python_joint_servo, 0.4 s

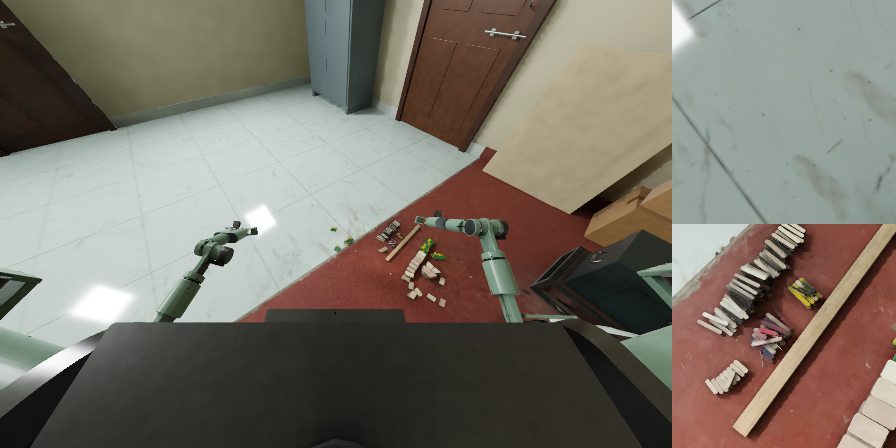R joints 105 -81 -73 -86 15 62 10, 689 -455 408, 66 -2 -75, -15 -98 -11, 75. L joints 79 98 -93 -82 11 44 -16, 674 452 367, 74 0 -67, -2 -100 -3, 75. Torso joints 275. Base. Camera 104 2 1147, 61 0 -79, 0 -100 1
right.servo_j([1.832, -1.409, -1.274, -1.496, 0.262, 1.075, 0.172])
right.gripper.move(0.075)
left.servo_j([1.385, 1.705, -1.619, -1.437, 0.192, 0.768, -0.285])
left.gripper.move(0.075)
torso.move(0.275)
base.move(0.000, 0.000, 0.000)

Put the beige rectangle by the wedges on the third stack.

right.servo_j([1.753, -1.263, -1.414, -1.602, 0.279, 1.294, 0.575])
